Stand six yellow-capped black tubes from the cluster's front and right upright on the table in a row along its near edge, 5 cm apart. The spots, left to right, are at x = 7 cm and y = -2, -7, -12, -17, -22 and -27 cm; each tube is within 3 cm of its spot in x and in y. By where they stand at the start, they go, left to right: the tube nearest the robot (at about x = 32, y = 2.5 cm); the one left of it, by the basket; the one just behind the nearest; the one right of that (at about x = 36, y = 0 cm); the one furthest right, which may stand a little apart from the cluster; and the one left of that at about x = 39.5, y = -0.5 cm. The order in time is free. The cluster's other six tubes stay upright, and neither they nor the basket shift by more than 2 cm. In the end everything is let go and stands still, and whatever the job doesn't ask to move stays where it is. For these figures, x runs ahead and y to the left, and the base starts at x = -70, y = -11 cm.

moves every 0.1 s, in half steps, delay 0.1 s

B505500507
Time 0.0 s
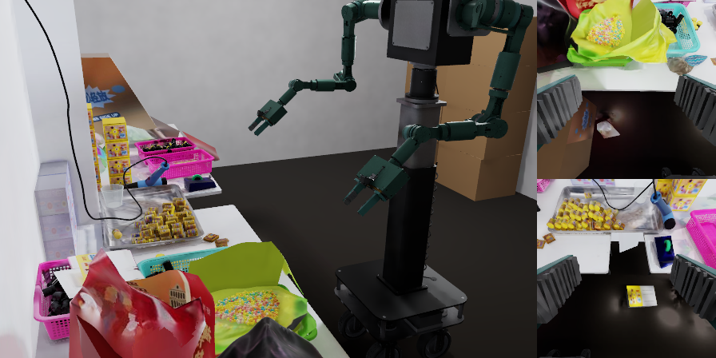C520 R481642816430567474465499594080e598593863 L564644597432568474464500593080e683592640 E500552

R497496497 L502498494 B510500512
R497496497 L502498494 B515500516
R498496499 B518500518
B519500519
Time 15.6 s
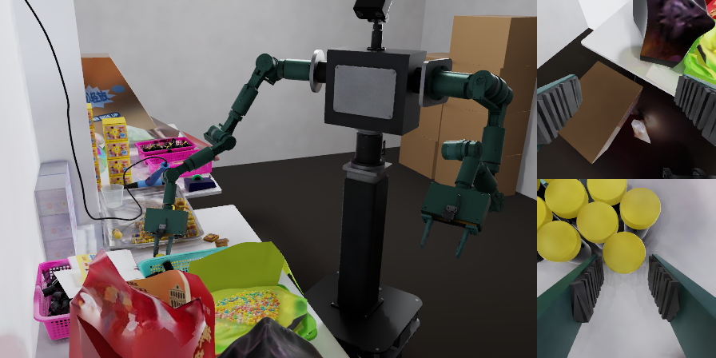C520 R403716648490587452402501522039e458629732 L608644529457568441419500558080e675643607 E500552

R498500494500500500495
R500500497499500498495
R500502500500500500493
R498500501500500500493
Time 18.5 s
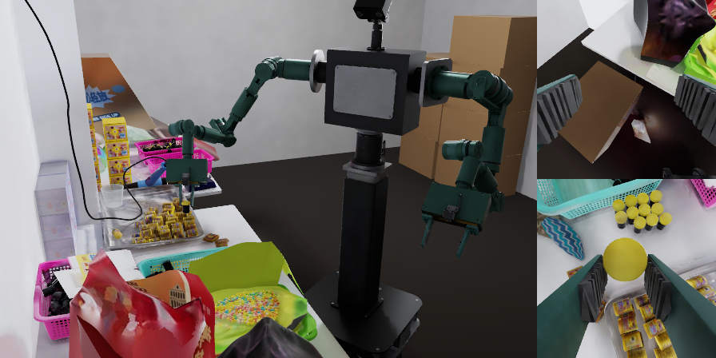C520 R427681678501587450400498494032e458636775 L609644529457568440419500558080e675643607 E500552

R581604597501480502500e539496628
R594600610502480499500e541482634
R595584612502484496500e540470625
R593570613502486496500e537462617
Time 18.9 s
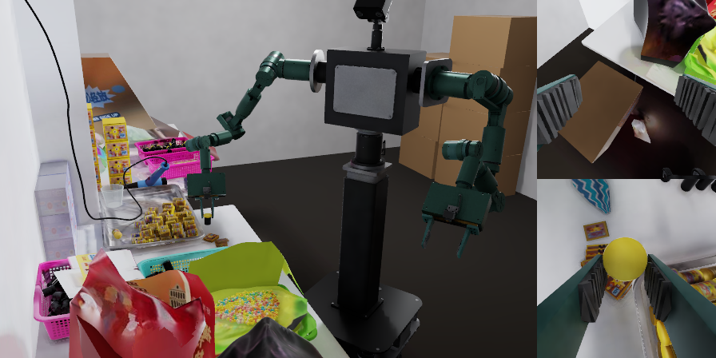C520 R446701700508587451402498480032e466634800 L609644529457568440419500558080e675643607 E500552

R578550599500490497500e531458596
R560532578499494496500e523464572
R537518550e514476542
R514508519e504492515
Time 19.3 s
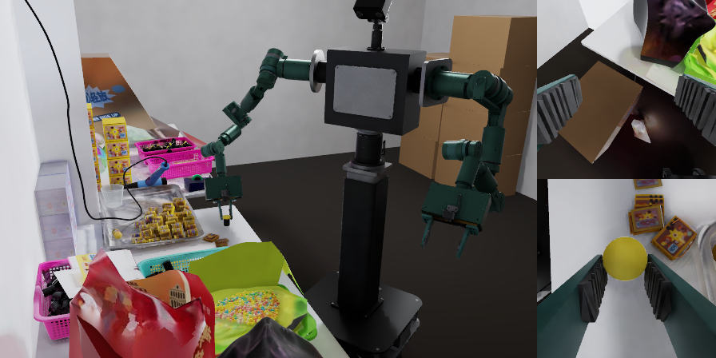C520 R459709717513587452403500476032e471627816 L608644529457568441419500558080e675643607 E500552

R504502505
hold
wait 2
R504512502
R511522504
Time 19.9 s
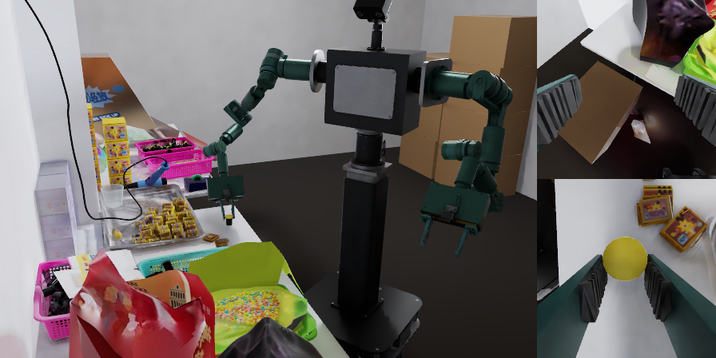C520 R459710718513586451403500475032e472626819 L608644529457568441419500559080e675643607 E500552

R515526504502500499500
R515526504
R508516501
R504512502
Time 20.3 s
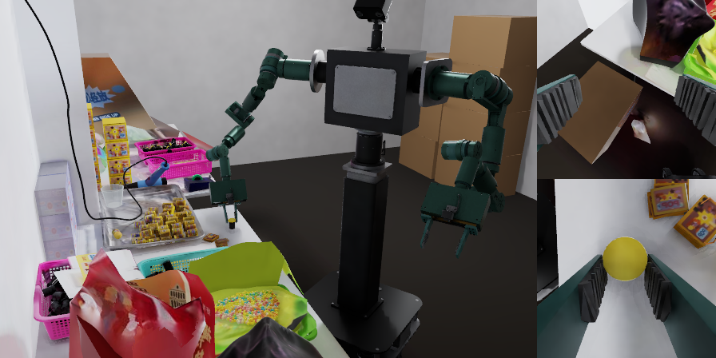C520 R463714719513587452403501475032e475628818 L608644529457568441419500559080e675643607 E500552

R504516502
R503512500500500500514
R500502500500500500506
hold
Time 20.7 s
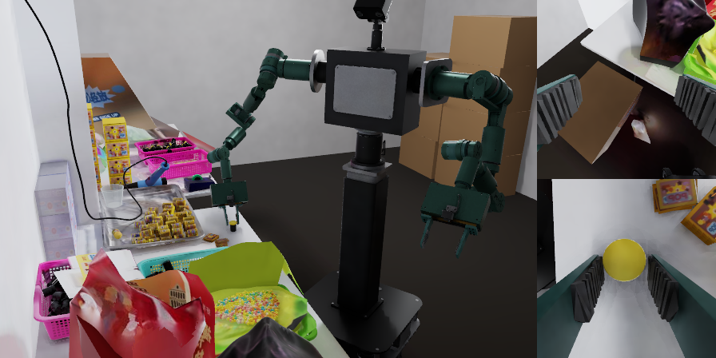C520 R463716719513587452403501475042e475628818 L608644529457568441419500559080e675643607 E500552

hold
hold
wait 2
R500470500
R500438500
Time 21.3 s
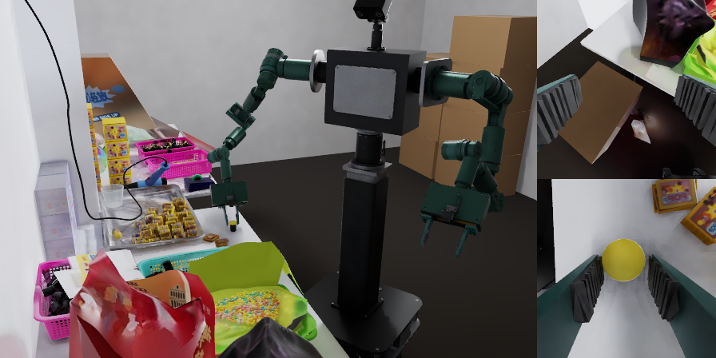C520 R463713718513587452403501475039e474628818 L608644529457568441419500559080e675643607 E500552

R488420474501504502500
R476416451501510502500
R470412440498512501500
R472412439500512500500
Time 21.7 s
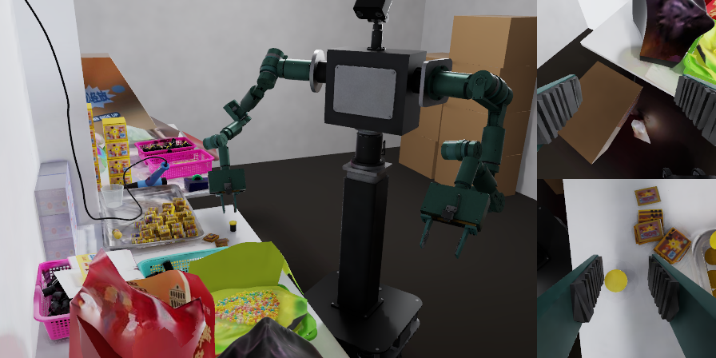C520 R459695711510587452402502482039e469627815 L608644529457568441419500559080e675643607 E500552

R482448463501506502500
R494486489
hold
hold
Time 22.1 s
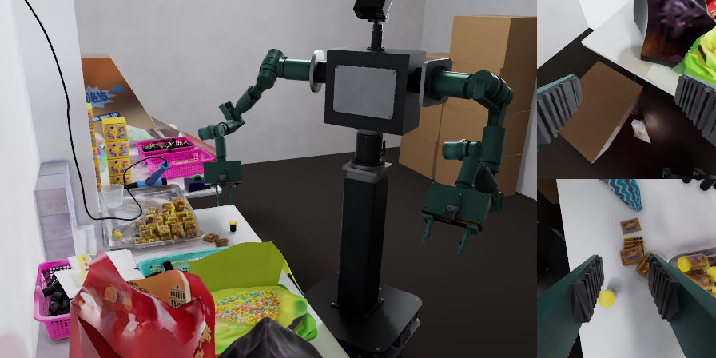C520 R456688704508587451401500484039e463628809 L609644529457568440419500558080e675643607 E500552

hold
R492506493499504498500e501504494
R475518469498514497500e499516476
R454532442498524494500e495528446
R441544417498532494500e490536420
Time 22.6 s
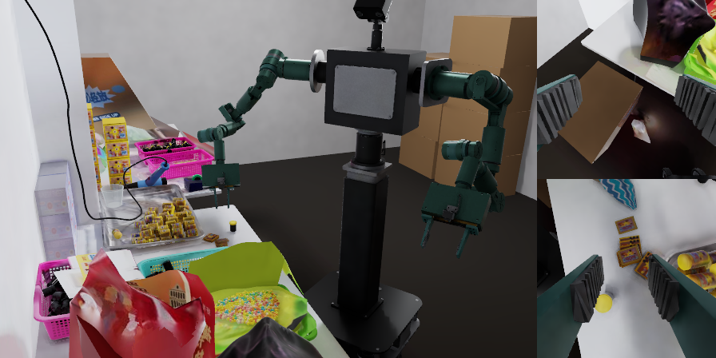C520 R452693700506587451400504495039e463631803 L608644529457568441419500559080e675643607 E500552

R438552394498538494500e486536398
R441554381500536493500e483532380
R447550372500532497500e480522370
R452540369501528502500e479510366
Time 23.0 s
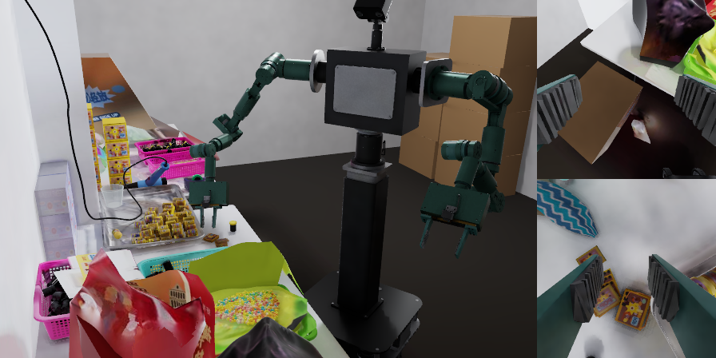C520 R439705677496587451403508523039e460636782 L608644529457568441419500559080e675643607 E500552

R460528370502522503500e478498367
R464512382500518507500e481486377
R467500400500512510500e485482399
R474496425500508510500e490482423
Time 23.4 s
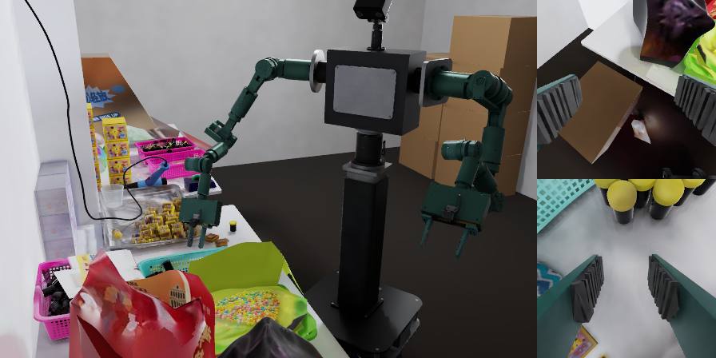C520 R431710653485587454407503536039e457636758 L608644529457568441419500558080e675643607 E500552

R485492454499504506500e493486453
R495494479e497494482
R498500497
hold
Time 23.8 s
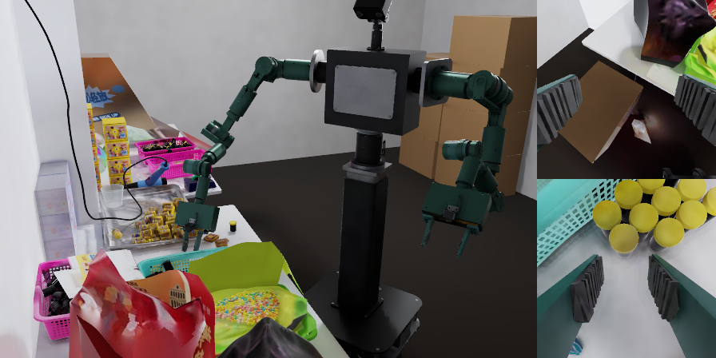C520 R429709646482587454407501538039e456634749 L609644529457568440419500558080e675643607 E500552

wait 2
R500510493
R498520487
R497522485
R495522484501500502500
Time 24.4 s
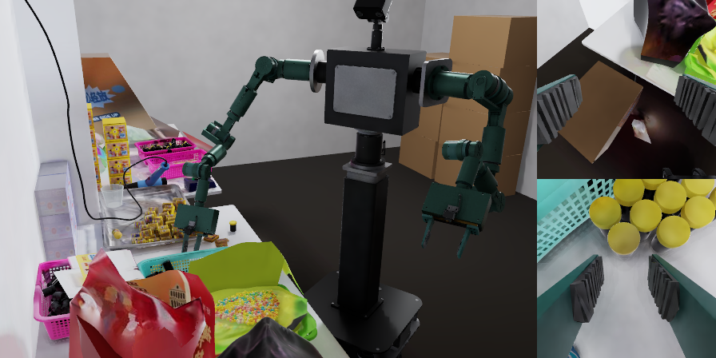C520 R429712644482587454408501538039e457634747 L609644529457568440419500558080e675643607 E500552

R498516487
R498510487
R494510485
R493506480
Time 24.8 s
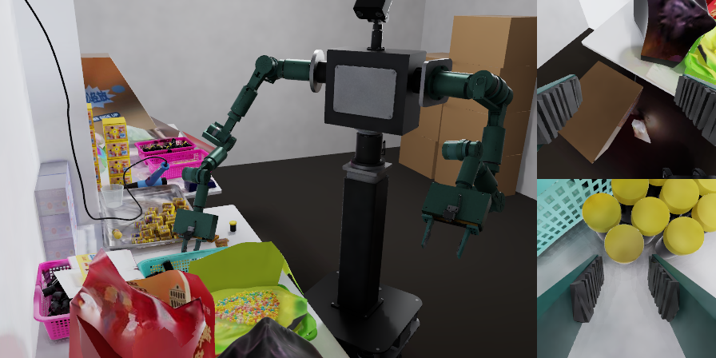C520 R428716642481587455408500538039e458633743 L609644529457568440419500558080e675643607 E500552

R495504479
R495500484
R496500488
R498500494498500501495
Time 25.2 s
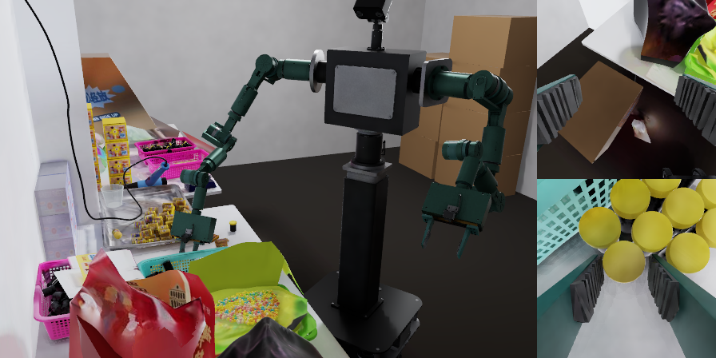C520 R426716638481587455408500538039e459632739 L609644529457568440419500558080e675643607 E500552

R500500497498500501495
R500502500500500500493
R500500500500500500493
R500500500500500500493
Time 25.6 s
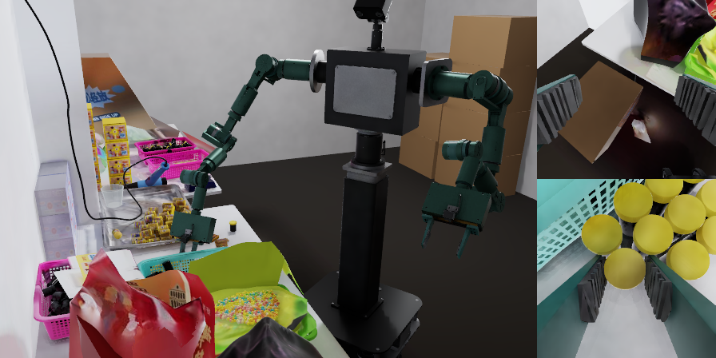C520 R426716638481587454407500538032e459632738 L609644529457568440419500558080e675643607 E500552

R500500500500500500495
R500500500500500500495
R504486512500500500507
R508470521
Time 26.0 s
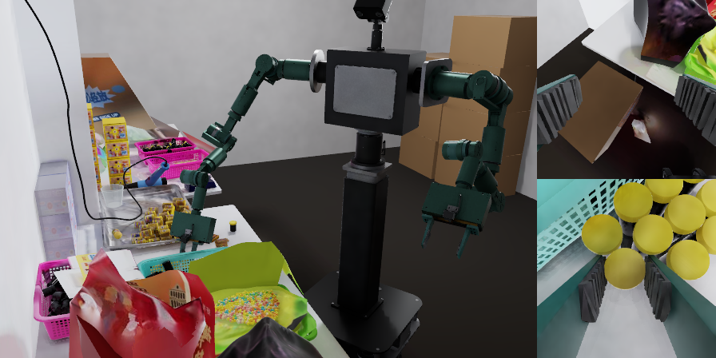C520 R427714638481586453407500538032e458632740 L609644529457568440419500558080e675643607 E500552

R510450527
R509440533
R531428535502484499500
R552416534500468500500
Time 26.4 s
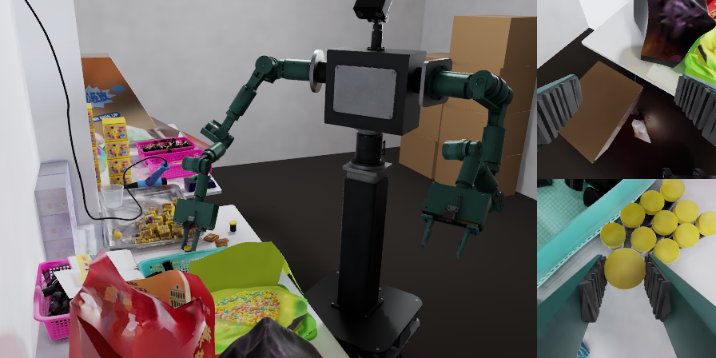C520 R431700644484586452406501534031e454632748 L609644529457568440419500558080e675643607 E500552

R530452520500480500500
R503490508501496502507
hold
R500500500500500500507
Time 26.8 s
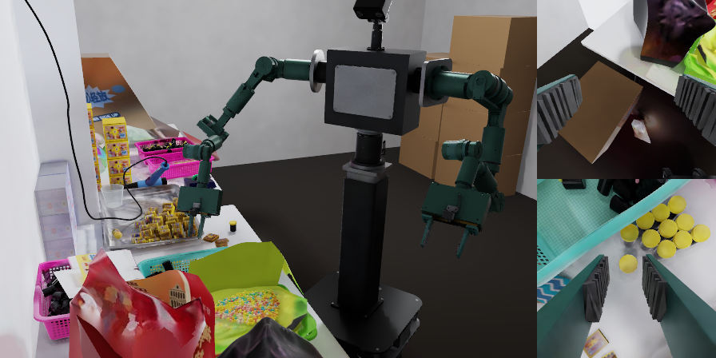C520 R434694647487586451403500525028e449630753 L608644529457568440419500558080e675643607 E500552

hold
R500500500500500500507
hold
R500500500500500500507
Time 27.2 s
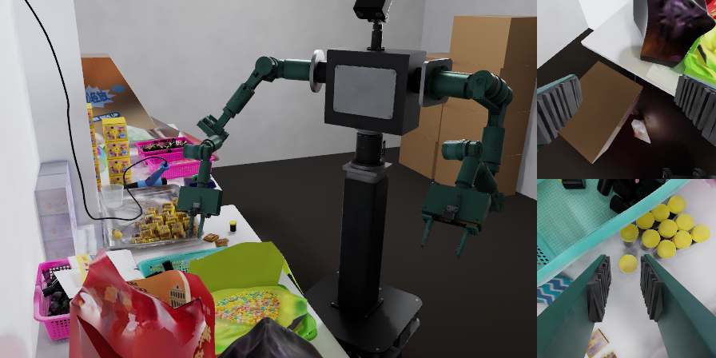C520 R434694647487586451403500525025e449630753 L608644529457568441419500558080e675643607 E500552

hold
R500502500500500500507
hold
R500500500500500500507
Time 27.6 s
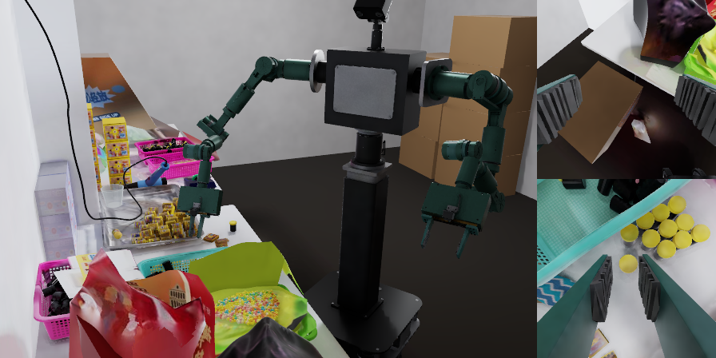C520 R435694647487586451403500525022e449630753 L608644529457568441419500558080e675643607 E500552

hold
R500502500500500500507
hold
R500500500500500500507
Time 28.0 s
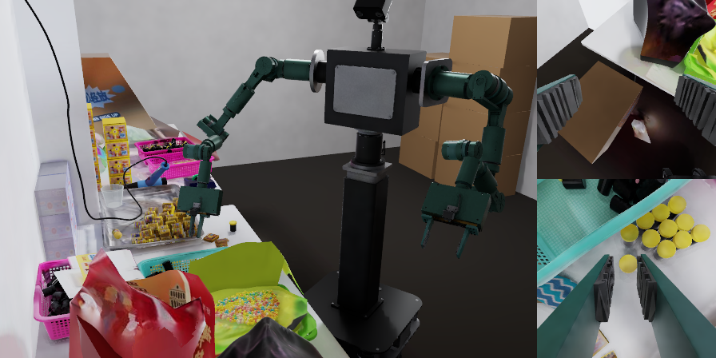C520 R435694647487586451403500525019e449630753 L608644529457568441419500558080e675643607 E500552

hold
R500502500500500500507
hold
R500500500500500500507
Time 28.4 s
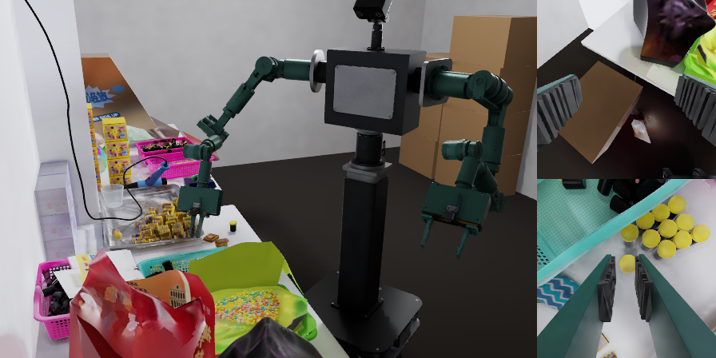C520 R435694647487586451403500525016e449630753 L608644529457568441419500558080e675643607 E500552

hold
R500500500500500500507
hold
R500502500500500500507
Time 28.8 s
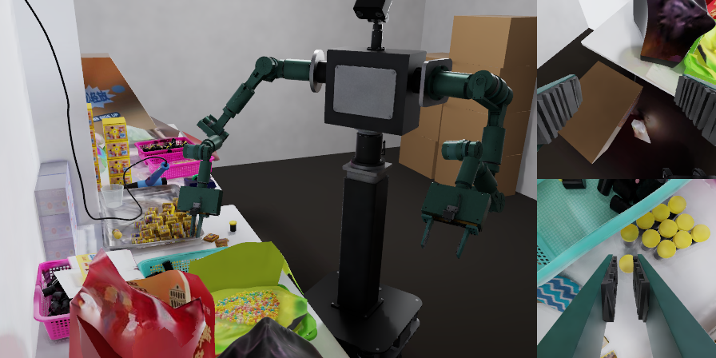C520 R435694647487586451403500525013e449630753 L608644529457568441419500558080e675643607 E500552

hold
R500500500500500500507
hold
R498502501500500500507
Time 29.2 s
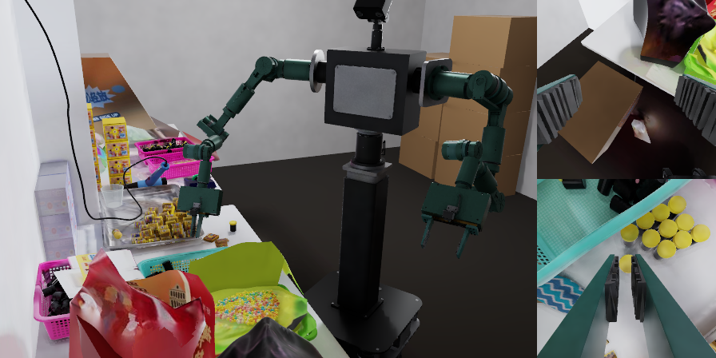C520 R435694647487586451403500525011e449630753 L608644529457568441419500558080e675643607 E500552

hold
R500500500500500500507
hold
R500502500500500500507
